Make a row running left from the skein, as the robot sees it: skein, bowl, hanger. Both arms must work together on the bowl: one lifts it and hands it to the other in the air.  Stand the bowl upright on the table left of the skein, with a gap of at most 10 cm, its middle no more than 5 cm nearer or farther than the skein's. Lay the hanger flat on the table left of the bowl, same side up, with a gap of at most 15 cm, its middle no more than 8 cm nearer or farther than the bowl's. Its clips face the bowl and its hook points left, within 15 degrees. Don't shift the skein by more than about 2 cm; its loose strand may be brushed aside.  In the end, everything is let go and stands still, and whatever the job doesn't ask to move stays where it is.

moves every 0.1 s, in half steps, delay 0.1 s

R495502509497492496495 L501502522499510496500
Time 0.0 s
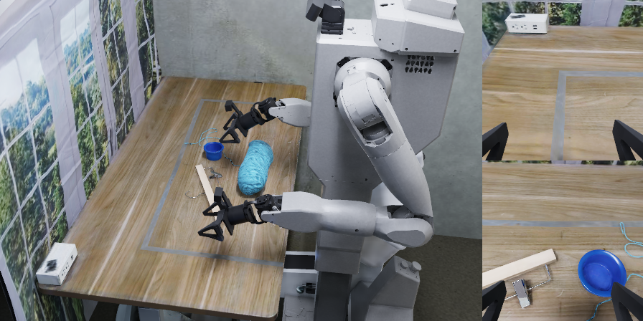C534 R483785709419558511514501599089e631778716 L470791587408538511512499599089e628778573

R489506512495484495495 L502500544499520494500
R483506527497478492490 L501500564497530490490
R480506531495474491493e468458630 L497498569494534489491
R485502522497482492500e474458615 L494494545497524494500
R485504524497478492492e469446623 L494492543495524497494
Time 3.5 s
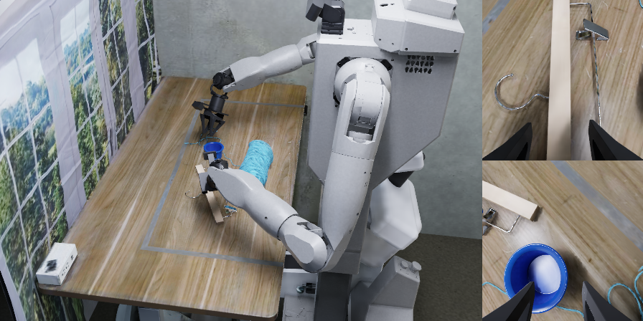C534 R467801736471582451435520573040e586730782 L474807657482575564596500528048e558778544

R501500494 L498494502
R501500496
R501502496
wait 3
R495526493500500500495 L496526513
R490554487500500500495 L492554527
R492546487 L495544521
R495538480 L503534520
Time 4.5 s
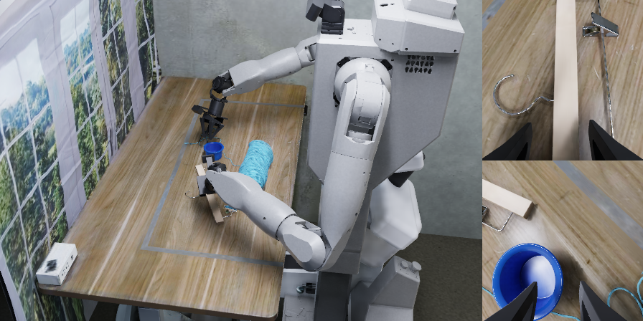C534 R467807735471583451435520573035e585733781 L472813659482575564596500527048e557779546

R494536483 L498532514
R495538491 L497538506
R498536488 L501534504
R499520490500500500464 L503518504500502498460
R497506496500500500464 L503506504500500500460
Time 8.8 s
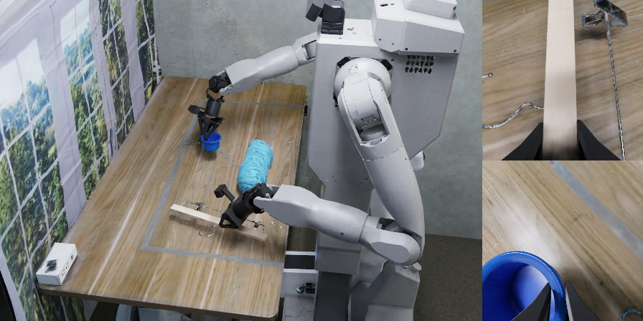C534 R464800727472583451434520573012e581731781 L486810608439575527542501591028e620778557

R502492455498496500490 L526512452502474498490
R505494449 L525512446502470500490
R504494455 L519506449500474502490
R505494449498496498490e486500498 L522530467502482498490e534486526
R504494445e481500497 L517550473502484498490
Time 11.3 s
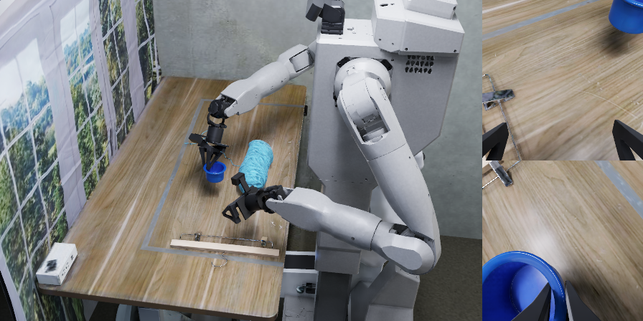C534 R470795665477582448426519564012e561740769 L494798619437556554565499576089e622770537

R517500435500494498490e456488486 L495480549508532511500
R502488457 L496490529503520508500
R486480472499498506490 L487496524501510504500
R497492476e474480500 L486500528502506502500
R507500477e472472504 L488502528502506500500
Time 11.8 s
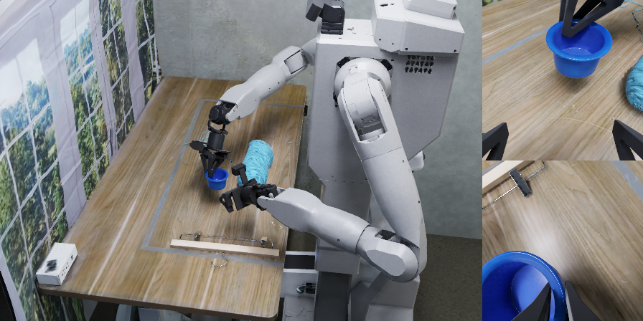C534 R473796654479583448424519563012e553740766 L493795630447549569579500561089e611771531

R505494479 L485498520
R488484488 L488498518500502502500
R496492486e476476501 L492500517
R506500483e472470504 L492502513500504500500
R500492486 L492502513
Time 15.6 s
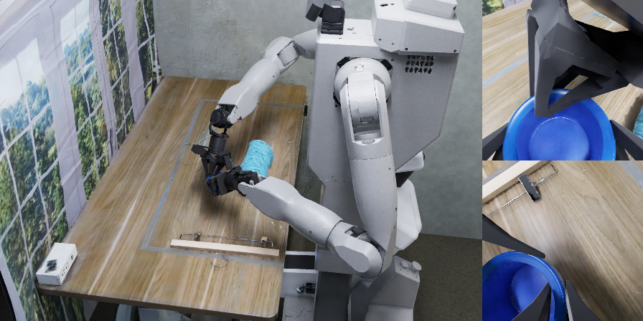C534 R474795649479583448424520562012e545731766 L481794648450547572582500557080e594781544

hold
hold
hold
R500500500500498500520
R500500500500498500520
R500500500500500500517
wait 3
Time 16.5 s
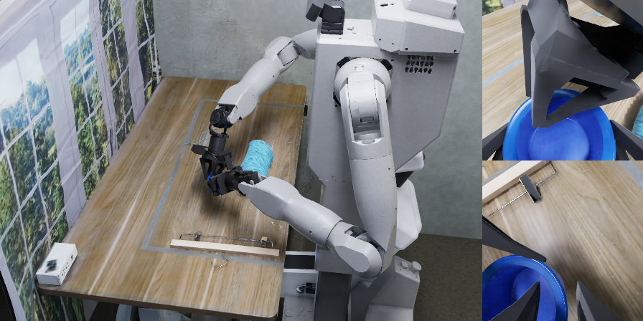C534 R474795649479583448424520561031e545730767 L481794649450547572582500557080e594781544

hold
R504478514
R508456525
R511440537498500500505 L517508490
R505436550499502504505e518436546 L534516481
R506448546e516436540 L539522478
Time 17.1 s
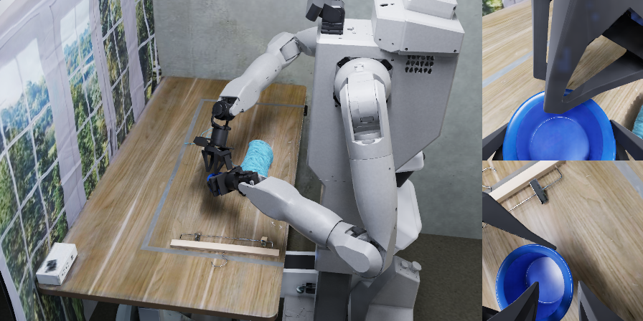C534 R476786653480582446423521560035e548725771 L482794647449547572582500558080e597780543

R503444550499506510520 L553532476495500497490
R500440555498510516519 L561532471
R506452556498510514511 L560530469497500496490
R510462559498510512537 L564538469
R507458562496512517536e562454542 L562540469
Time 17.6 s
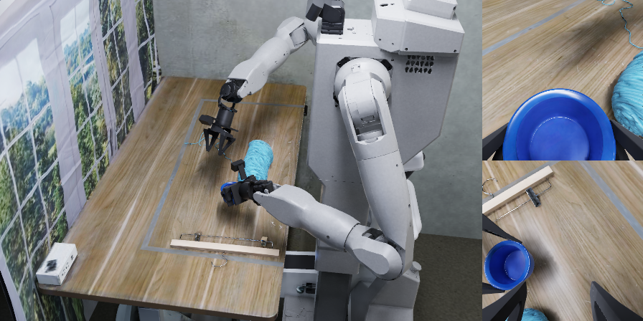C534 R478774663470578446424515564061e556715780 L494801642450549571581499558080e607776537

R505462554498512514522e555458535 L553534474498502498490
R503462554500510514505 L542546480
R501458550498508516500 L528552486
R504476532499504510500 L515548492
R503492520 L509544495
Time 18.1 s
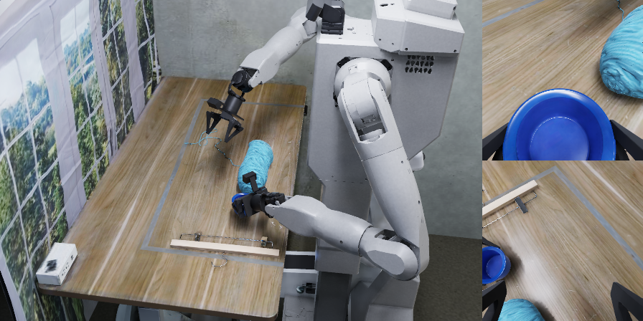C534 R480765674456572447428507569089e569708787 L503810637450550571582499558080e615771532

R499498504 L508522499500500498514
L504506499500500498510
L504504499498500498509
L504502499
hold
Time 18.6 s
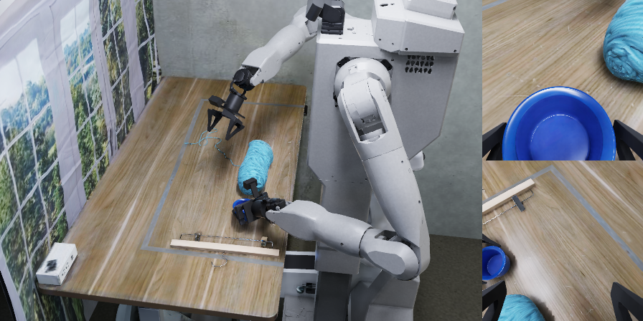C534 R480765676456572447428507570089e571707788 L503814636451551571582499558089e616770532

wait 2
L506478497
L509456491
L509440489
L508448487
L509458491
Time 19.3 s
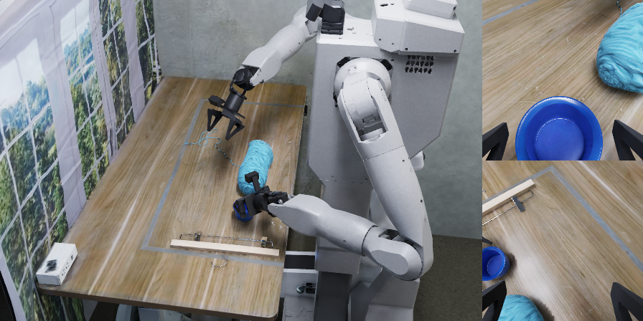C534 R480765676455572447428507570089e571707788 L505806635450551570582500558089e617769530

L509466493
L505480495
L503484495
L503484495
L503486494
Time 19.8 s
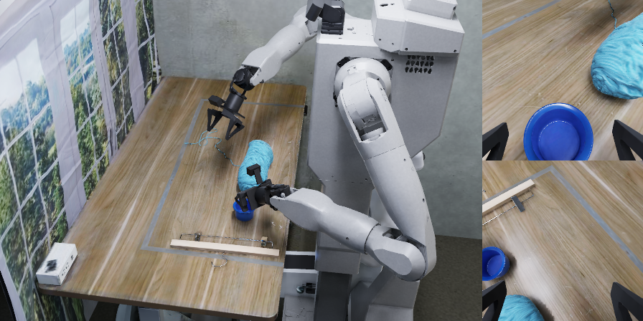C534 R480765676455572447428507570089e571707788 L506799634450551570582500558089e618767528

L503484495
L503486495
L503486495
L503486495
L502492498
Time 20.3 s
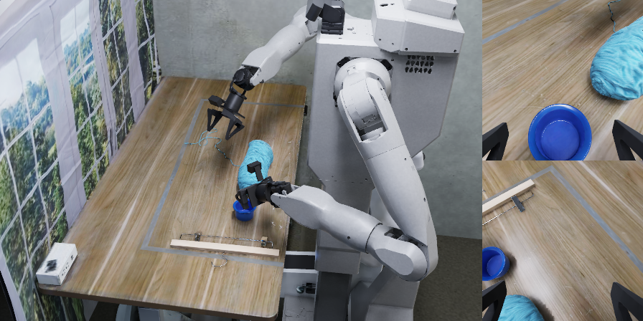C534 R480765676455572447428507570089e571707788 L506795633450551570581500558089e618766527

hold
hold
hold
hold
hold
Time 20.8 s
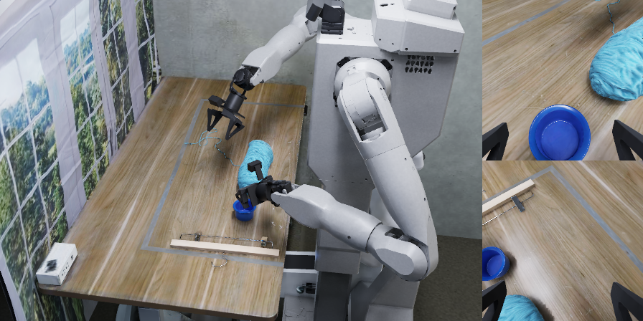C534 R480765676455572447428507570089e571707788 L506794633450551570582500558089e618766527

hold
hold
hold
hold
hold
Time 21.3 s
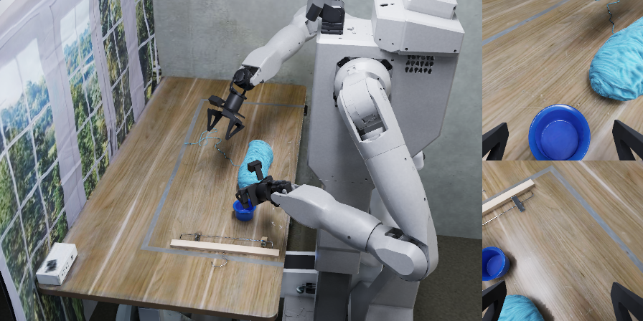C534 R480765676455572447428507570089e571707788 L506794633450551570582499558089e618766527

hold
hold
hold
hold
hold
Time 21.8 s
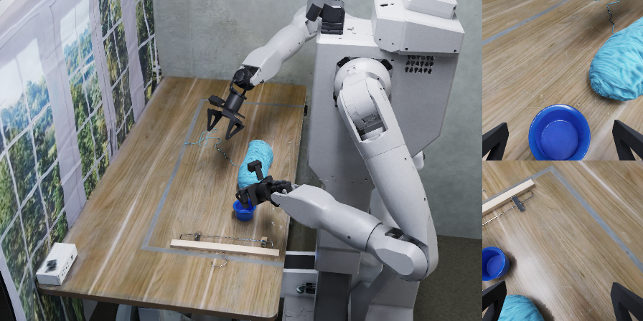C534 R480765676455572447428507570089e571707788 L506794633450551570582499558089e618766527

done
